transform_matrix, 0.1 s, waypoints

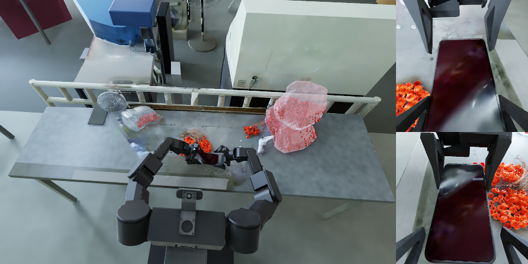R 471 -114 74, 5 84 -54, 100 -6 1, 92. L 477 -26 66, -10 -83 -54, -99 11 2, 79. Camera -156 -38 1316, 55 3 -84, 7 -100 1
right matrix: 0.025 0.998 0.050 0.471 0.536 -0.055 0.842 -0.114 0.844 0.006 -0.536 0.074; gripper: 0.092
left matrix: -0.045 -0.994 -0.104 0.477 -0.539 0.111 -0.835 -0.026 0.841 0.018 -0.541 0.066; gripper: 0.079

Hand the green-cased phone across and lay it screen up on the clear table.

right matrix: 0.046 0.996 0.070 0.481 0.547 -0.084 0.833 -0.159 0.836 0.000 -0.549 0.076; gripper: 0.093
left matrix: -0.046 -0.996 -0.078 0.486 -0.551 0.091 -0.830 0.029 0.833 0.005 -0.553 0.066; gripper: 0.068
